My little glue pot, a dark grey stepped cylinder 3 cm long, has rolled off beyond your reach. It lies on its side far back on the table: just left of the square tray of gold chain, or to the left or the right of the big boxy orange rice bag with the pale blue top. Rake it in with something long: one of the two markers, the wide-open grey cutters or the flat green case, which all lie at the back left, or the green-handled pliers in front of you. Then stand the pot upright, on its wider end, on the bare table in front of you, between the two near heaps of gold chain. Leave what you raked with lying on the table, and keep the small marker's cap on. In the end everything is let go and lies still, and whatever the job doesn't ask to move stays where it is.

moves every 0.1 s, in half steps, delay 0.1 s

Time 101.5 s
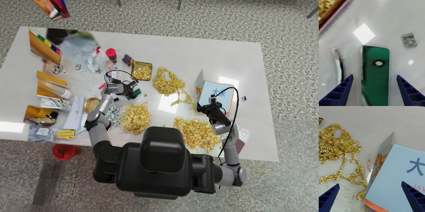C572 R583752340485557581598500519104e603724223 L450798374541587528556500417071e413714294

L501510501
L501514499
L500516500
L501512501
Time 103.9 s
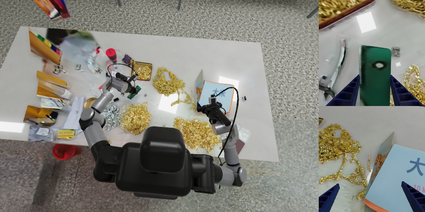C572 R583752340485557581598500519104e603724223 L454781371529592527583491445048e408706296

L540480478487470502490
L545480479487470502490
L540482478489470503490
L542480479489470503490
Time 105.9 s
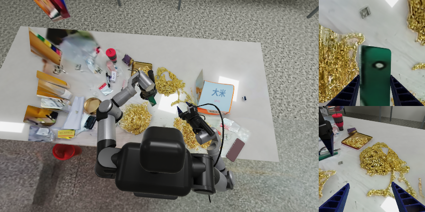C572 R538749333454534582588502548071e590734214 L485768350506600503589493545048e434700306

R427496487510486507500 L525488485492478503490
R429498485509486505500 L526486484490478502490
R429498488509486505500 L525486485490478502490
R429498488510486507500 L528484485492478500490
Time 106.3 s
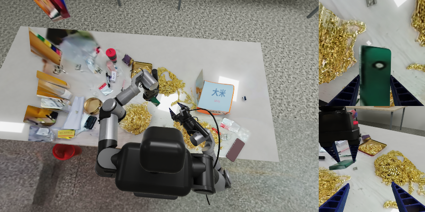C572 R523748330444526579582501557071e587736214 L490766347504600497581499559048e439698307

R429502491510486507500 L515490492496488499490e509478505
R432506494509488505500 L506494500e497476506
R448504497506490503500 L496496507
R464512510 L501496501
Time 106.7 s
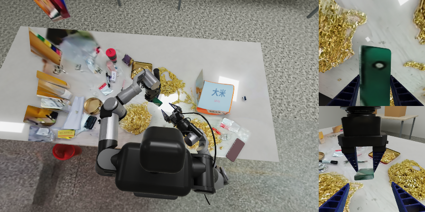C572 R508748328436518575576500565071e583739217 L492765345505600494576500565048e440696307

R475516521 L501496501
R479518519 L501496501
R489510512 L501496501
R492508509 Le500484503
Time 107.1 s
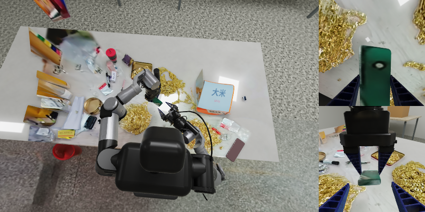C572 R505751332435518574575500566071e581741220 L492765345505600494576500565048e440695307

R490508510 Le499482504
R490510510 L497500503
R490508510
R492508509
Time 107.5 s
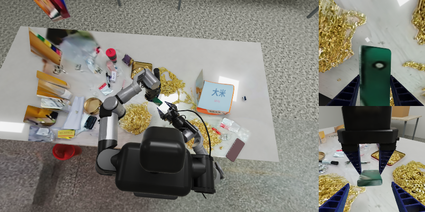C572 R503753334435518574575500566071e579742222 L492765346505600495576500565048e440693308

R490508507
R492508509
R495504506
hold
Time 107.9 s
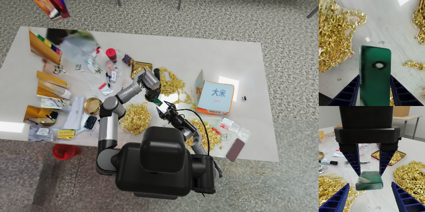C572 R502754335435518574575500566071e578743224 L492765345505600494576500565048e440693308

Le500488503
Le500488503
L497500503
hold
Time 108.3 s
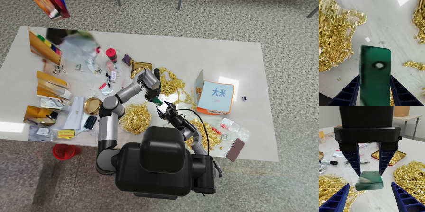C572 R502754335435518574575500566071e578743224 L492765345505600495576500565048e440692308

hold
hold
hold
hold
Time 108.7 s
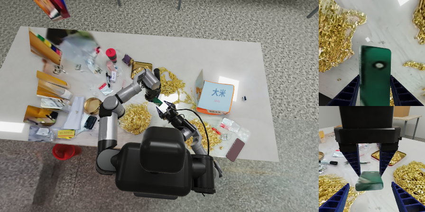C572 R502754335435518574575500566071e578743224 L492765345505600494576500565048e440692308

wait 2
R499498501
hold
R499500501500500500460
R500500500500500500460
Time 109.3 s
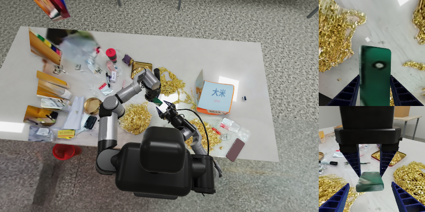C572 R501754336435517574575500566056e578743224 L492765345505600494576500565048e440692308

R500500500500500500460
R500500500500500500460
R500500500500500500460
R500500500500500500460
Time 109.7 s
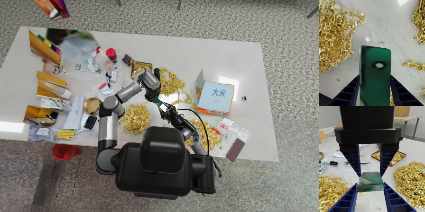C572 R501754336435517574575500566043e578743224 L493765345505600494576500565048e440692308

hold
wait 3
L500500500500500500528
L500498500500500500528
L500500500500500500523
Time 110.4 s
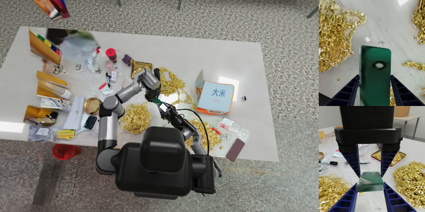C572 R501754336435517574575500566043e578743224 L492765345505600494576500565061e440692308

L500500500500500500505
hold
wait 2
L493472502
L485442505
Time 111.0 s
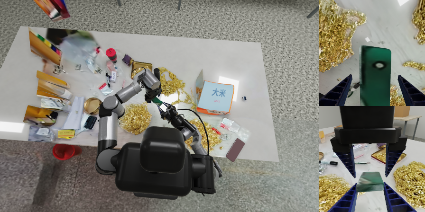C572 R501754336435517574575500566043e578743224 L492764345505600494576500565075e439691308

L483428509
R511492494 L468442505
R522486485500504500490 L449454504
R524486487 L452468504
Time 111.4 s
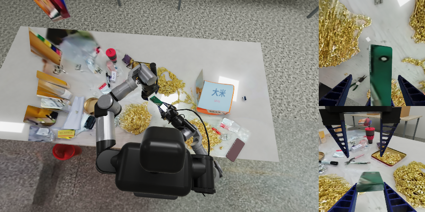C572 R503754335436518574576500566043e579743223 L486752347505600494576500565075e435685308

R539490490497510500490 L451484503e459474494
R563492494496516499490 L439494500e449476490
R571492495496518499490 L425494507
R544494497496510499490 L460498498
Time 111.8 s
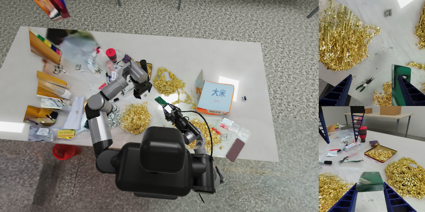C572 R512752333442520579581501559043e579741216 L473748348505600495576500565075e425681307

R545494496496512499490 L460498498
R562492495496518499490 L446496499
R573492495494520497490 L429494502
R549494497497512497490 L458498498e473482488
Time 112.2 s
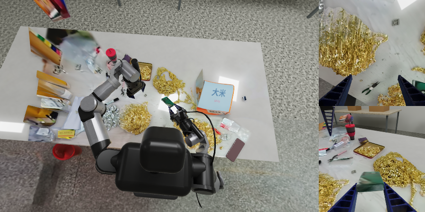C572 R524751332451523584587502550043e578740210 L462747348505600495576500565075e417679305

R549492497499514499490 L456498500e473480488
R565492495496518499490 L442494503
R573492495494520497490 L431492504
R549494497497514497490 L458498498
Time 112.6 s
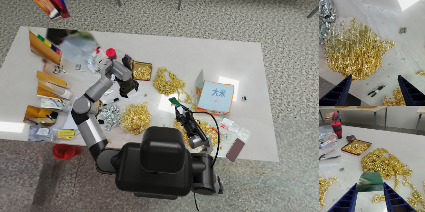C572 R536750331461527588592502540043e577739205 L451745349505600495576500565075e410676302

R548494496499512499490 L456498500
R563494494496516499490 L443496499
R575494493494520497490 L429494502
R549492497497514497490 L456498500
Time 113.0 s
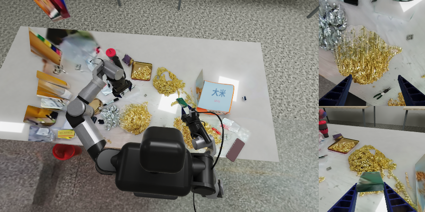C572 R548749330472530591596501529043e576737202 L440744349505600495576500565075e405675299

R549494497497512497490 L484500499e496486496
R565494495496516499490 Le503484500
R575494493496518499490
R548494496499512499490
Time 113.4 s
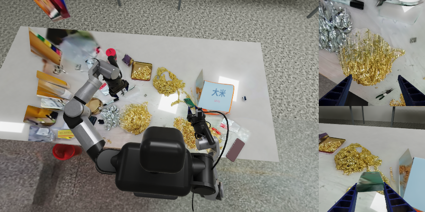C572 R560748329482533593598501519043e576737201 L436744348505600494576500565075e403673297

R549496497499510499490
R565498495497514500490
R579500495496516499490
R551500496499510499490
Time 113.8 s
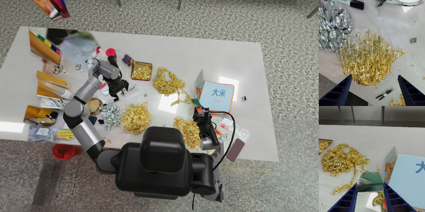C572 R572748329491534593600501510043e577735200 L436744349505600494576500565075e403673297

R552500497499510499490
R564500497497514500490
R578500496499516499490 Le503486500
R551498498500508500490 Le503486500
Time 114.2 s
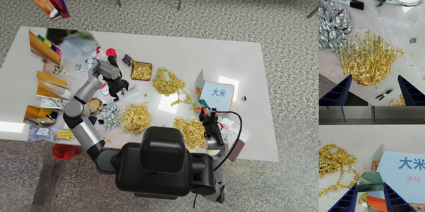C572 R584748328499536593600501501043e579734199 L436744349505600494576500565075e403673297

R552498497500510500490 L496500502
R566498497499514499490
R576498495497514500490
R549498497499508501490
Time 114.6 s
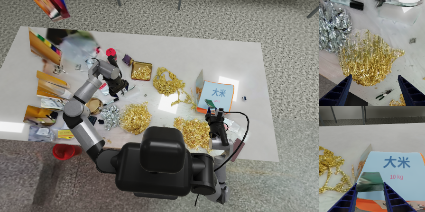C572 R596748327506536593600501493043e582733199 L436744349505600495576500565075e403672297

R552498497499510499490
R565498498499514499490
R576498498499516499490
R549498497500510500490
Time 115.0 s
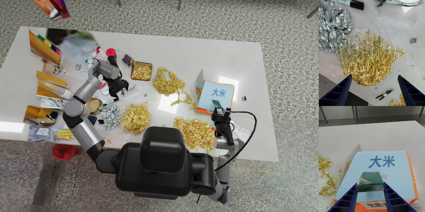C572 R608747327514537592599501484043e584732200 L436744349505600494576500565075e403672297

R549498497500508500490
R565496498499512501490
R578496496497516500490 Le503488500
R549496497499510499490 Le503488500
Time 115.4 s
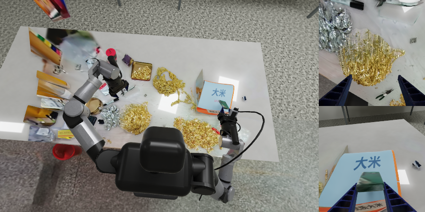C572 R620747326521538590597501476043e587731202 L436744349505600494576500565075e403671297

R551498496500510500490
R566498497500512500490
R578496496499514499490
R551496498500510500490
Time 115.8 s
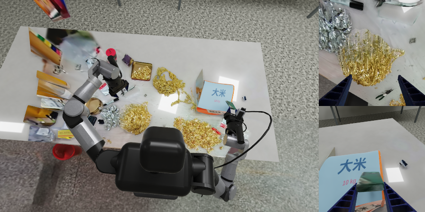C572 R633747326529539587595501469042e590730205 L436744349505600495576500565075e403670297

R550498500499510501490
R564502499499514501490
R576500498499516499490
R545502499499510499490
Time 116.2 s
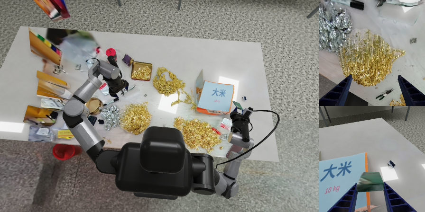C572 R645748325536540584592501461042e593730209 L436744349505600494576500565075e403670297

R538514509499514501490
R549532518497520503490
R546536521496520504490
R532534519497516503490
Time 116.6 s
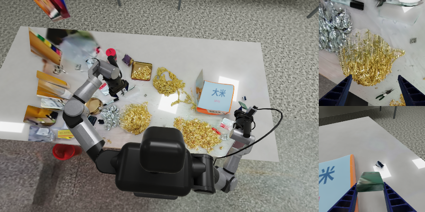C572 R655751327546542578586500450042e593732216 L436744349505600494576500565075e403670297

R520530519497514503490
R513528518499512504490
R510520515500508503490
R507520510499508501490
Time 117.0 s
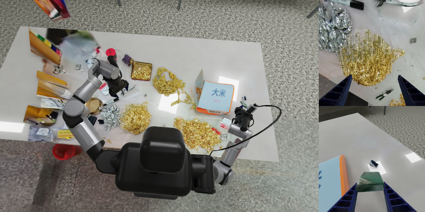C572 R660758331553544573581500441042e591735225 L436744349505600494576500565075e403670297

R507514507499506501490
R503512508499504501490
R507510507499504501490 Le503490500
R504512507500504503490 Le503490500
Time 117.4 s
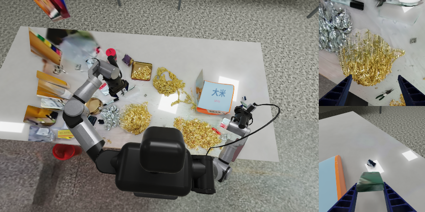C572 R661760332555545570578500438042e590736228 L436744349505600494576500565075e403670297

R507512504500506500490
R503510506
R499504504
hold
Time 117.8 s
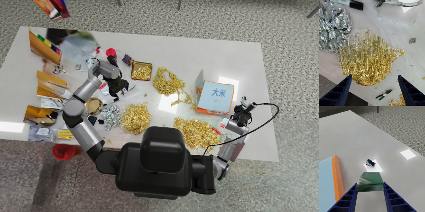C572 R662762333557545569577500436042e589737231 L436744349505600495576500565075e404669297

hold
hold
hold
hold
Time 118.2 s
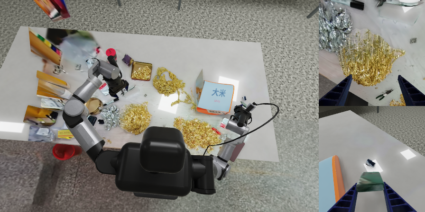C572 R662762333557545569577500436042e590737232 L436744349505600494576500565075e404669297

R515506525
R530512550
R521508536
R522510535
R533514550
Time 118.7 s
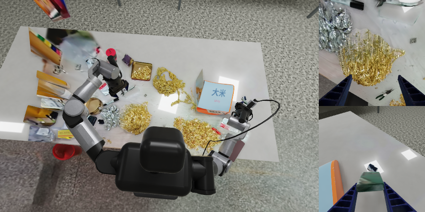C572 R667764341557545569577501436042e592734240 L436744349505600494576500565075e404669297

R521506536
R519510535
R531514551
R521506536
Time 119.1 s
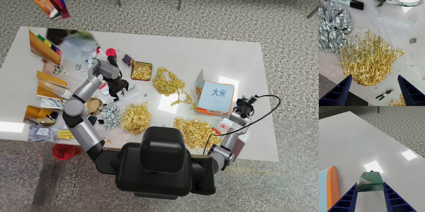C572 R672766350557545569577500436042e594730248 L436744349505600494576500565075e404669297

R519512529
R528518543
R521522533
R510532512
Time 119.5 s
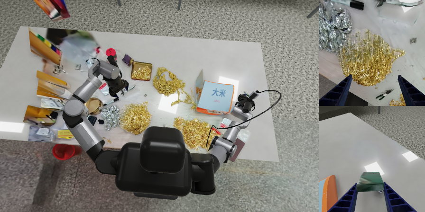C572 R677768358557544569577501436042e595724259 L436744349505600494576500565075e404669297

R503540500
R503536500
R498522482497494503490
R495506462494488503490
